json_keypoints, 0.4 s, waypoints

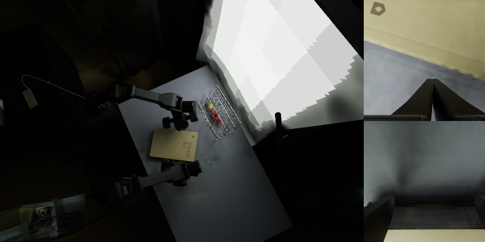R 318 -240 25, 16 25 -95, -84 54 0, 69. L 414 -61 25, 5 -44 -90, -96 22 -17, 0. Camera 293 -323 1193, 11 24 -96, 91 -42 -1
{"right": {"points": [298.2, -270.3, 139.1, 355.0, -263.7, 24.7, 280.2, -216.0, 24.7]}, "left": {"points": [407.3, -9.1, 132.3, 404.1, -59.2, 22.9, 423.3, -63.7, 26.2]}}

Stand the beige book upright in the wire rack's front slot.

{"right": {"points": [301.4, -266.1, 136.2, 357.9, -259.4, 21.6, 283.3, -211.6, 21.9]}, "left": {"points": [405.1, -13.7, 129.2, 401.8, -63.9, 19.8, 421.0, -68.3, 23.1]}}
